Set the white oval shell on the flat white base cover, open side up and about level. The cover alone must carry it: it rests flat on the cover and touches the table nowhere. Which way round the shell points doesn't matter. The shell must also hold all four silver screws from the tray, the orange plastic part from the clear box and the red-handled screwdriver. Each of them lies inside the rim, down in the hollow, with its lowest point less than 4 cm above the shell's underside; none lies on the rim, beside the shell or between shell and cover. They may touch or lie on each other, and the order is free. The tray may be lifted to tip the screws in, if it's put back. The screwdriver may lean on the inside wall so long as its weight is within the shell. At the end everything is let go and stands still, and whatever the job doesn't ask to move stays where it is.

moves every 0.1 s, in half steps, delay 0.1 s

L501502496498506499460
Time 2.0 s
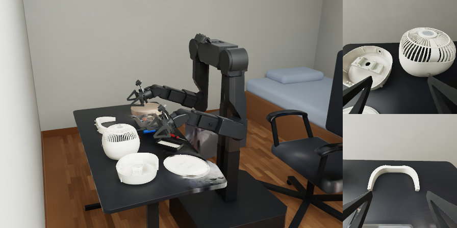C520 R437669754411534471468497595099e544682802 L475672641413539468467502594099e588681670

R503502497 L505504488496510495460
R503502497 L508506475493518490461
L510508468490526488482
L512510453486526485500
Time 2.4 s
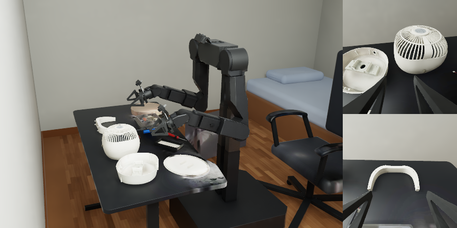C520 R437669754411534471468497595099e544682802 L475672643411541480480505598046e591679663

L508508448484528486500
L505504449484530488500
L506506446486528485500
L506508448486528485500
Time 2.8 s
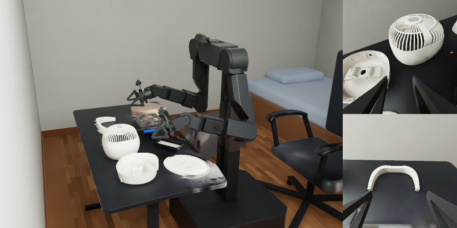C520 R437669754411534471468497595099e544682802 L477675638412548498505515599045e595671645

L505506451486528487500
L504508453487530485500
L504510455487530485500
L503508451486528485500
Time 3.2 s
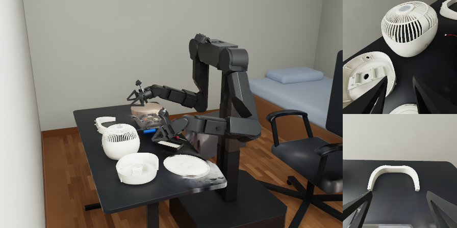C520 R437669754411534471468497595099e544682802 L479676632418556514531522593045e594660629

L505510451486528485500
L504508453487530485500
L503506451487528485500
L503506449488528487500
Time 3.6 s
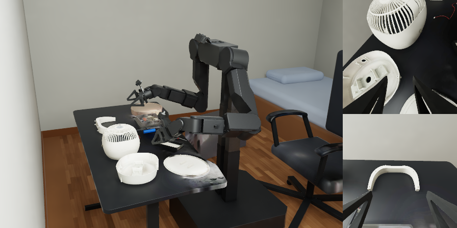C520 R437669754411534471468497595099e544682802 L481678627430565529556525579045e589649617

L505508451486528485500
L505508449487526485500
L503502451488528487500
L501502452488526487500
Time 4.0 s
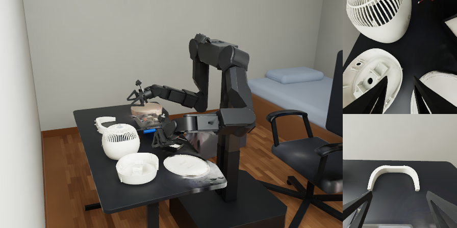C520 R437669754411534471468497595099e544682802 L483680621445574539576526559045e581640610

L501498458491522490500
L500496469494514493500e473440470
L501496475492512494500e479436470
L512502468489514489500
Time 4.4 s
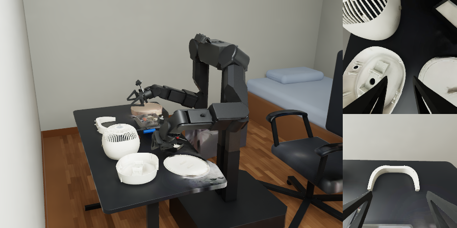C520 R437669754411534471468497595099e544682802 L483682617457579543587523544045e572632606

L503498472492514492500
L499498480493510496500
L501494481495508497500e484454486
L506496476495510495500e481448484
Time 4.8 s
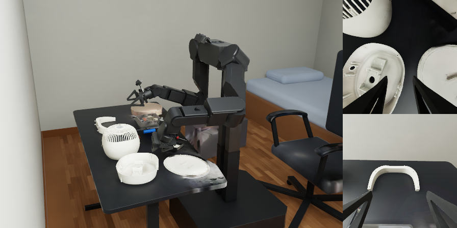C520 R437669754411534471468497595099e544682802 L483682615465583545592521533045e568624603

L508496469492504494500
L499494480
L499498490
L499498490
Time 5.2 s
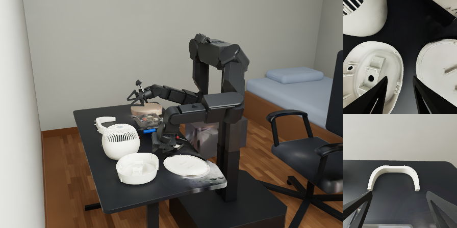C520 R437669754411534471468497595099e544682802 L484682612470585544594519528045e566619602

L497496490
L498496492
L498494492
L498494494
L498494494
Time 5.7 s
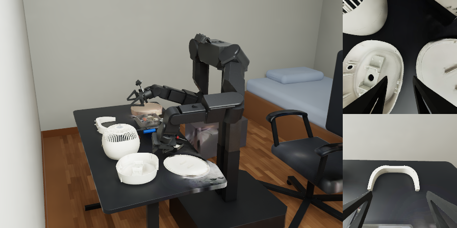C520 R437669754411534471468497595099e544682802 L485683612469585543594519529045e565619602

L501498496
hold
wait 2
L502508506
L503516512
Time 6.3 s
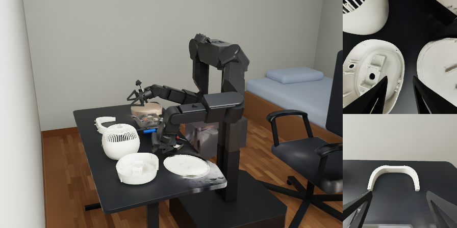C520 R437669754411534471468497595099e544682802 L484682611469585543594519529045e566618602

L503532524
L501546535
L500562544
L490562553e480526512
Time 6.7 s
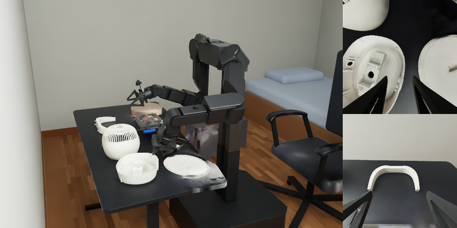C520 R437669754411534471468497595099e544682802 L484686611467586540593521531045e566620602

L485556552e477522513
L497554536500504494500
L494538524
L497532528
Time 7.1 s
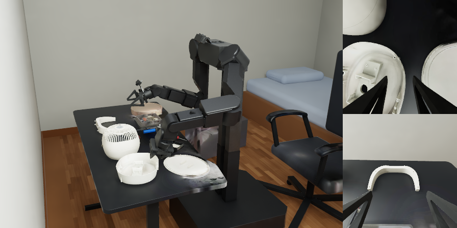C520 R437669754411534471468497595099e544682802 L481692616467585541593522531045e563623604

L504528524503502497482
L506526523503502497482
L508524521503502497492
L508522521
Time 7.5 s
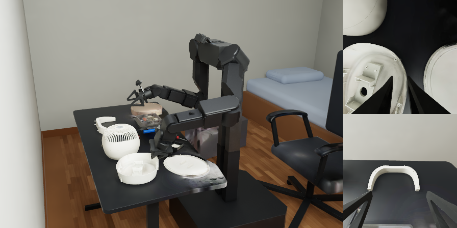C520 R437669754411534471468497595099e544682802 L480693617466585541593522531025e562623604

L506522521
L508522521
L503514518
L499506511502502499484
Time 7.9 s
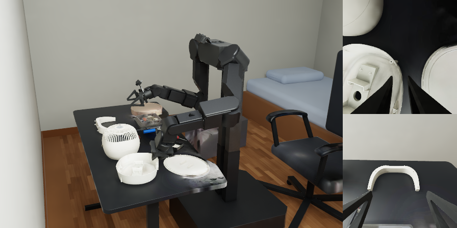C520 R437669754411534471468497595099e544682802 L481696618467585542593521531026e562624605

L499502504500502500484
L501502502499500498492
hold
hold
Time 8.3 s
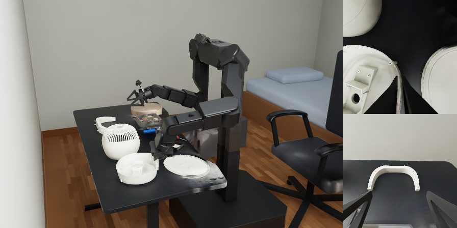C520 R437669754411534471468497595099e544682802 L481696619468585542593520530008e562625605

hold
L499500498500500500492
L499500498500500500492
hold
